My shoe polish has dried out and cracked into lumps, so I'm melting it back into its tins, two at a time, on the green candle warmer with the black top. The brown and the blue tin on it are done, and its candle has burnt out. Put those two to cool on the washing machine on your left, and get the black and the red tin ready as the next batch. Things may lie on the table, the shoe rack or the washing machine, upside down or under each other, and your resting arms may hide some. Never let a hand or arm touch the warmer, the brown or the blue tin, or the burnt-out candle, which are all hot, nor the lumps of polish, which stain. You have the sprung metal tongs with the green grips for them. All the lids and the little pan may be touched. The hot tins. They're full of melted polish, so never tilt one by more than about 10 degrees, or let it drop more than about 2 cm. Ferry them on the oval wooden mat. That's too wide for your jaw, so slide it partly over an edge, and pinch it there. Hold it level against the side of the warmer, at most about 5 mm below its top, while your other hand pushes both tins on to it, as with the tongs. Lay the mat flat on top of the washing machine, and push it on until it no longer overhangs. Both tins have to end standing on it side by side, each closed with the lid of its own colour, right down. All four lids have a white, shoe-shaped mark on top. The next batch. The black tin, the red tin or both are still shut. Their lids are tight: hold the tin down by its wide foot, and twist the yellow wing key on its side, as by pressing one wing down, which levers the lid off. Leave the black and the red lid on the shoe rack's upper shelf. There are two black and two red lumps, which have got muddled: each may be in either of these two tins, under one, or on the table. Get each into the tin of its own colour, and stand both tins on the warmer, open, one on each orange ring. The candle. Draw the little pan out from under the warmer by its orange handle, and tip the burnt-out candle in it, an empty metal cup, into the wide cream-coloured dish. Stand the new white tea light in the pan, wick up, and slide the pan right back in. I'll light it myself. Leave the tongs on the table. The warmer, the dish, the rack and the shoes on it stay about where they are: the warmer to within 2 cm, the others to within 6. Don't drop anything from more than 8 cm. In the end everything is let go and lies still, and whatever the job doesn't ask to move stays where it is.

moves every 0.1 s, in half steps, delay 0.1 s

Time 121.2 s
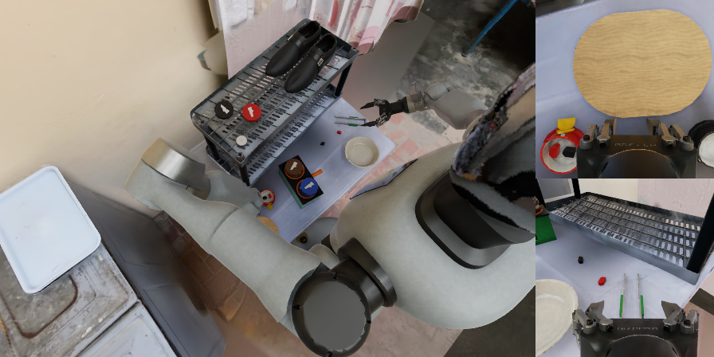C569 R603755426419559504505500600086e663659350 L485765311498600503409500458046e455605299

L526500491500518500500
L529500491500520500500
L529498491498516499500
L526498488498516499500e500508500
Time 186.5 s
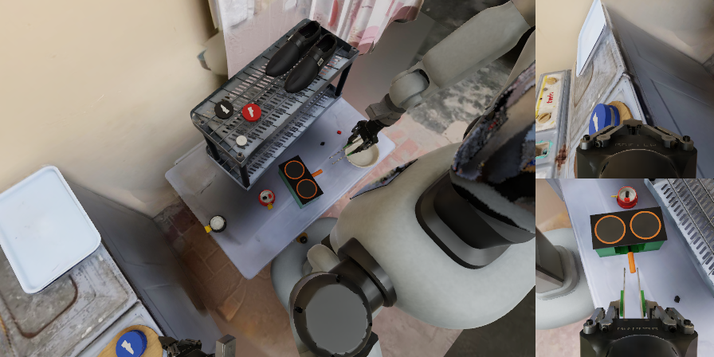C569 R576718367473596488460501592037e646571388 L430700217416548525554582520001e551602162

L512492511500500500505
L511486512500500500530
L512480511500500500532
L512474513500500500523
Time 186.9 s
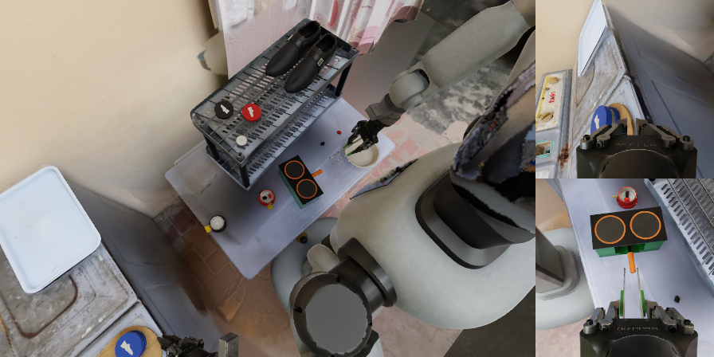C569 R576718367473596488460501592037e646571388 L432697219416548525553582520031e554601163

L511474512500500500507
L512474513
L511480509
L509480511500500500513e519490509
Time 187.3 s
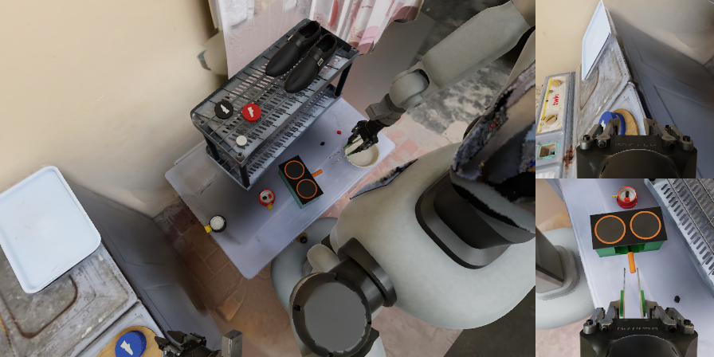C569 R576718367473596488460501592037e646571388 L434692221416548525553582520037e557597164

L509476511500500500513e523490510
L506482508500502500509
L502492504
hold
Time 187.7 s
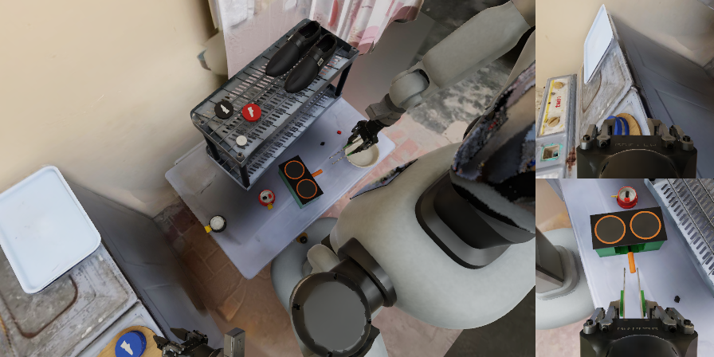C569 R576718367473596488460501592037e646571388 L436689222416549525554582520049e558595164

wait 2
L502502504e498500499
L502512513504502495500e487502494
L503526527508504491500e469504486
L505538537511508488500e452506482
L509550548512510484500e436508479
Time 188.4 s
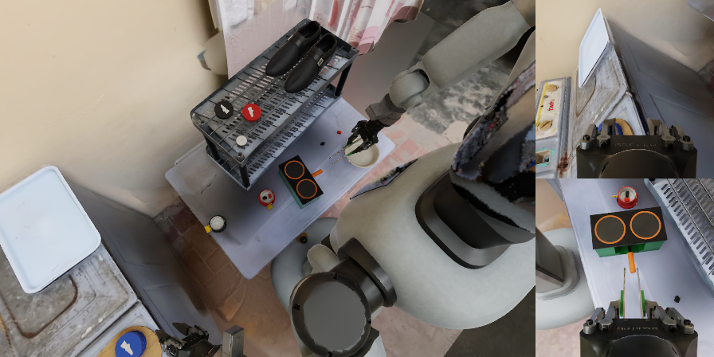C569 R576718367473596488460501592037e646571388 L436693227420551531559578522049e552596162

L515562556513512479500e419508477
L521568567514514475500e405510478
L526572571514516472500e394512481
L530574575512518471500e382512489
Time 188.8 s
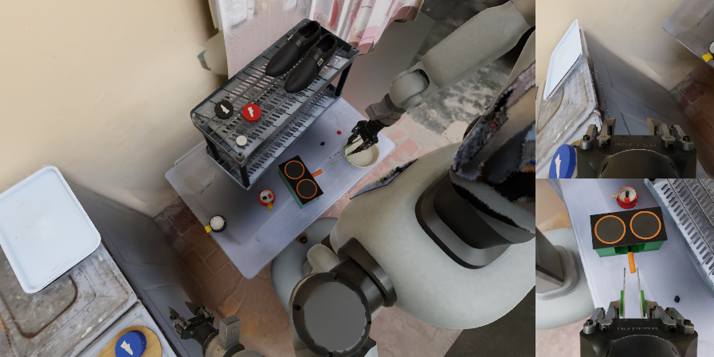C569 R576718367473596488460501592037e646571388 L441706241434561544573564523049e533597159

L536578574512518468500e369514497
L543580575511518467500e362514509
L547578571506518466500e354512521
L550576565503518466500e352510535
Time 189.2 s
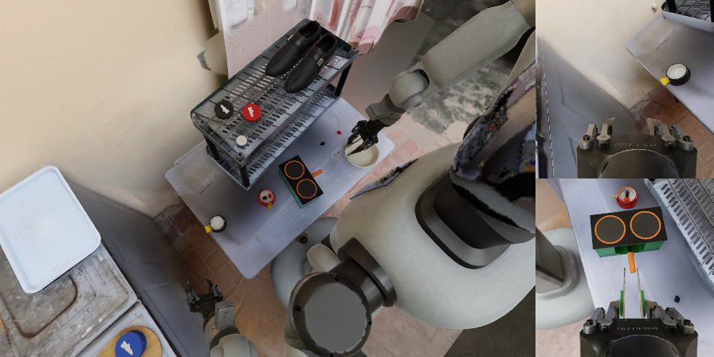C569 R576718367473596488460501592037e646571388 L450722258456570556589542517049e506600161

L548572561501520466500e352510551
L546570554498520466500e353508565
L540566546494518471500e357504582
L534562537491516474500e365502597
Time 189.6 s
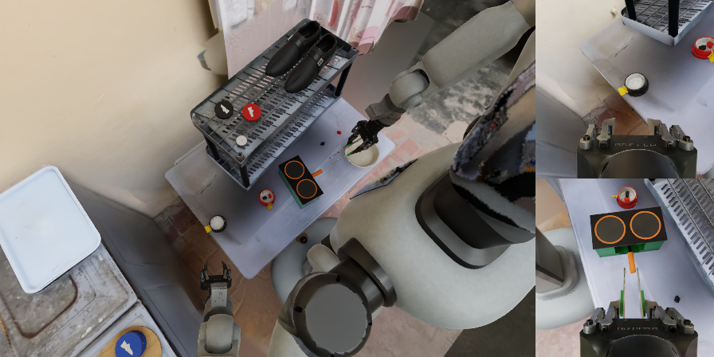C569 R576718367473596488460501592037e646571388 L459733269480577561598521506049e479601171

L526558534489516477500e374498610
L515552529486516480500e387496619
L505546528485514484500e401492628
L498542530486514488500e415494633
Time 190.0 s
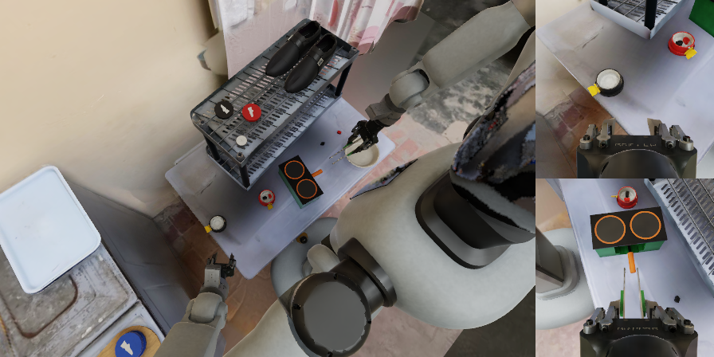C569 R576718367473596488460501592037e646571388 L466745278503584554600501494049e452600197

L481534528485512492500e431486636
L474532530484512497500e445486638
L468524536487512499500e459486637
L464520541489510501500e473486631
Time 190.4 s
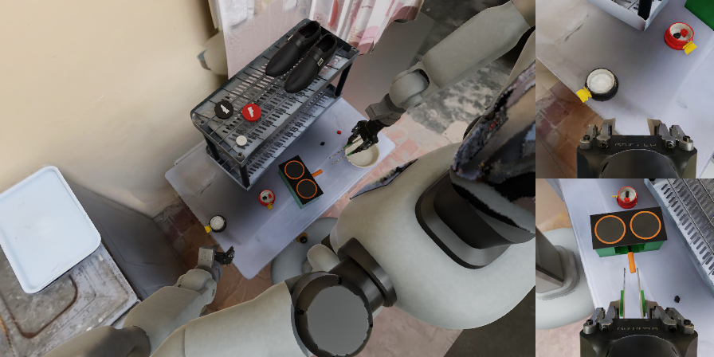C569 R576718367473596488460501592037e646571388 L463751285511588545599495486049e440598225

L460516542490508505500e484486622
L459510544492506506500e493486614
L463506542493506508500e501486602
L465504543493506508500e506488587
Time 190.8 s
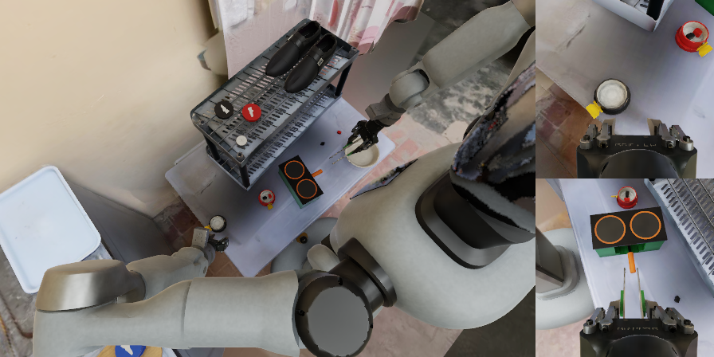C569 R576718367473596488460501592037e646571388 L457753295511591539598496482049e437595248

L469502539496506507500e508490573
L471500533498504506500e510492559
L479500521e507494541
L484500515499502504500e504496522
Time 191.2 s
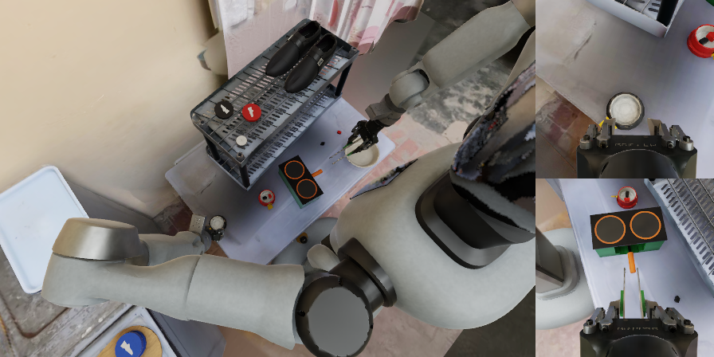C569 R576718367473596488460501592037e646571388 L453754301509592537598498479049e438593261

L490500505e502498510
L492500501
L494498500
L494498500
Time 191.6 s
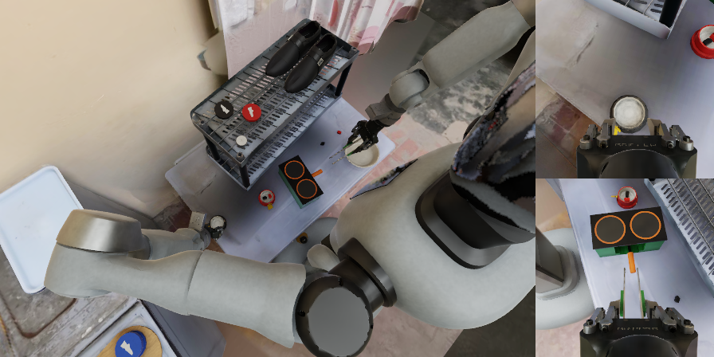C569 R576718367473596488460501592037e646571388 L452754302508593537598500479049e439593263

L494500500
hold
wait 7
L500506503500500500529
L500512506500500500529
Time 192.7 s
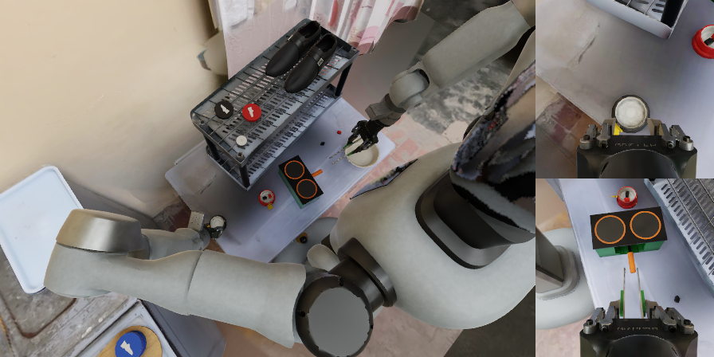C569 R576718367473596488460501592037e646571388 L451754302508593537598500479053e439593263

L502514510500500500520
L501512511501500498505
L501510508
L499510507
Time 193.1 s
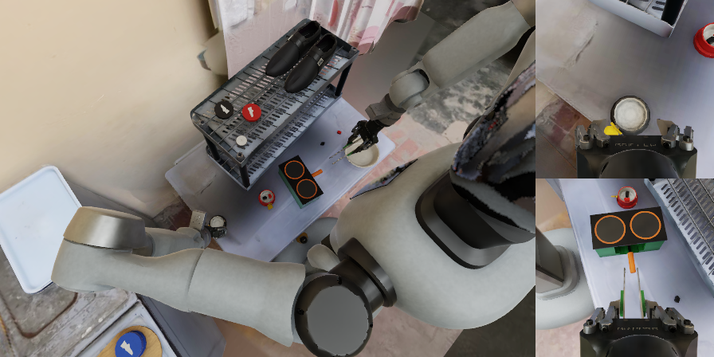C569 R576718367473596488460501592037e646571388 L452757303509593537598499479077e439596265

L502510507
L501508508
L500508506
L501506508
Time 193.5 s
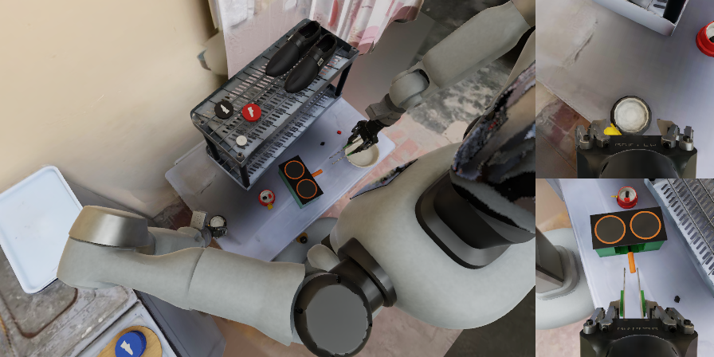C569 R576718367473596488460501592037e646571388 L452759304509593537598499479077e439598266

L502508507
L500506506e504506517
L500506506e505504518
L500508503
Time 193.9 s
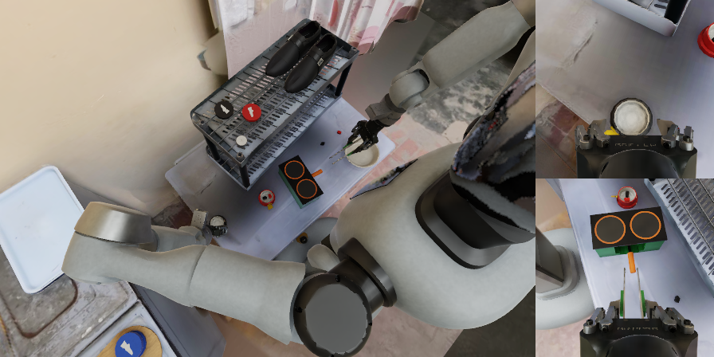C569 R576718367473596488460501592037e646571388 L452760305509592537598499479077e440599268

L500510503
L502508504
L501506508
L500504506
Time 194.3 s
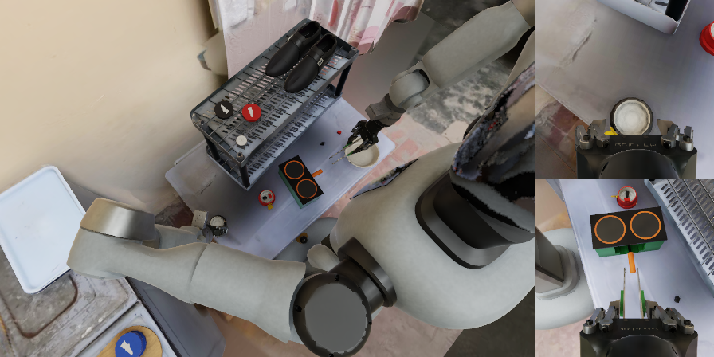C569 R576718367473596488460501592037e646571388 L452762305509593537598499479077e440601269

L502502504500500500473
L502500504500500500473
L502500504500500500481
L500500503500500500492
